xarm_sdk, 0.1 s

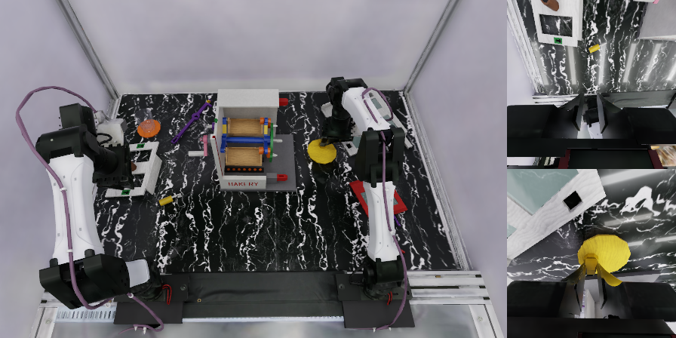R 478 -224 47, -3 -7 -100, -98 18 2, 21. L 210 345 245, 36 -9 -93, 2 -99 11, 26. Camera -183 11 959, 52 1 -86, 0 -100 -1
right.set_servo_cartesian([477.9, -224.0, 47.0, 178.9, -4.2, -100.3])
right.set_gripper_position(206)
left.set_servo_cartesian([210.2, 344.6, 244.9, 173.5, -20.7, 3.2])
left.set_gripper_position(255)

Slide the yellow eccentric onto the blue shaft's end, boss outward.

right.set_servo_cartesian([504.5, -206.6, 78.8, 188.6, 7.9, -91.9])
right.set_gripper_position(0)
left.set_servo_cartesian([210.2, 344.6, 244.9, 173.4, -20.8, 3.3])
left.set_gripper_position(252)
